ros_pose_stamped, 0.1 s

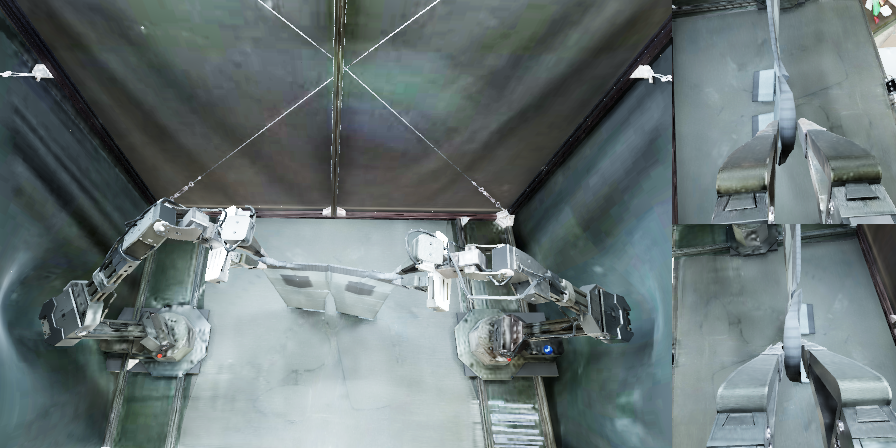R 49 -127 457, 9 76 -65, 99 -12 -1, 11. L 83 153 455, -8 -71 -70, -99 11 1, 12. Camera -225 13 1247, 45 -1 -89, 1 -100 2
right_pose: {position: {x: 0.0486, y: -0.1274, z: 0.4574}, orientation: {x: -0.680, y: -0.601, z: -0.312, w: 0.281}}
right_gripper: {position: 0.0106}
left_pose: {position: {x: 0.0830, y: 0.1529, z: 0.4553}, orientation: {x: 0.618, y: -0.685, z: 0.256, w: 0.289}}
left_gripper: {position: 0.0115}

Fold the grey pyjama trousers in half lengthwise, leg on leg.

right_pose: {position: {x: 0.0486, y: -0.1282, z: 0.4522}, orientation: {x: -0.680, y: -0.602, z: -0.312, w: 0.279}}
right_gripper: {position: 0.0000}
left_pose: {position: {x: 0.0821, y: 0.1532, z: 0.4541}, orientation: {x: 0.615, y: -0.686, z: 0.259, w: 0.289}}
left_gripper: {position: 0.0000}
